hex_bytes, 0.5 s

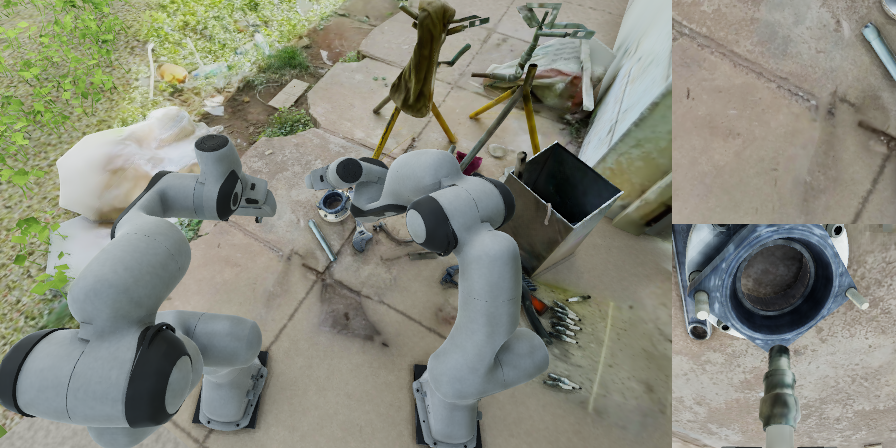R -1 952 819, -17 79 59, -96 0 -27, 13. L -247 810 551, 1 100 1, 100 -1 -7, 78. Camera 1134, 1 83 55, 100 -1 0

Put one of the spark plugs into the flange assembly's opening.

7C38478487E57A07D5EC6800800800800800800000
